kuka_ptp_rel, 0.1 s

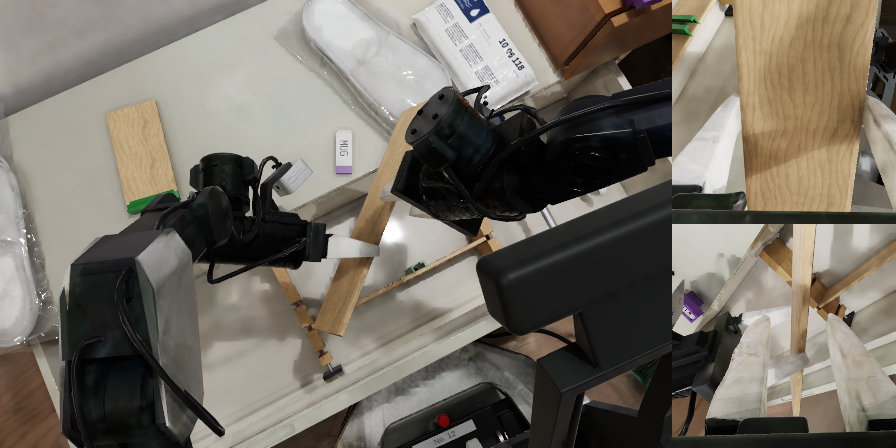R joints 52 107 -84 17 -23 79, 349 -9 161, 25 34 -91, -66 -63 -42, 35. L joints -19 119 -93 36 -53 17, 327 63 93, -38 -81 -44, -27 -36 89, 76. Camera 251 119 762, 17 -7 -98, -40 -92 0

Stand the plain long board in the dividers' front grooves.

L: PTP_REL {A1 0.05, A2 0.11, A3 -0.34, A4 0.46, A5 -0.05, A6 0.22}
L: GRIP(35.3)
